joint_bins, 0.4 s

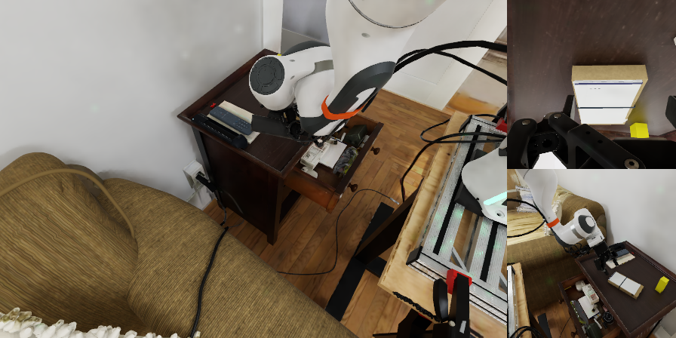R joints 58 54 -43 -125 -21 162 117, 555 8 50, 23 -59 -77, 94 34 1, 88. Camera 235 540 587, 38 -43 -82, -78 -63 -4

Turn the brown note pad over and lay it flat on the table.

127 129 128 128 128 128 128 255
